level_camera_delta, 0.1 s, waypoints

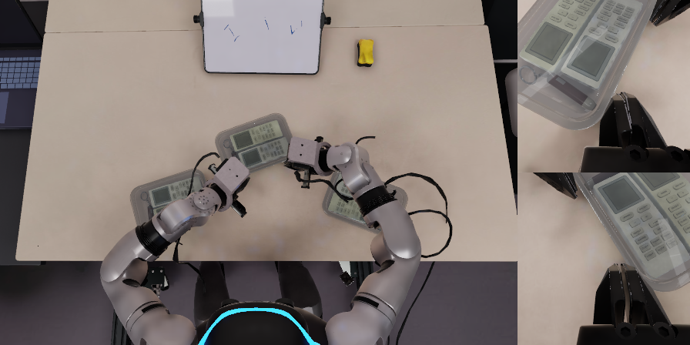R 52 814 191, -70 71 10, 14 0 99, 0. L -45 811 156, 51 71 48, 71 -2 -71, 0. Camera 846, -2 98 21, 100 2 0

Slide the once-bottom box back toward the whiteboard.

R493502514499522499500 L482504536501520501500
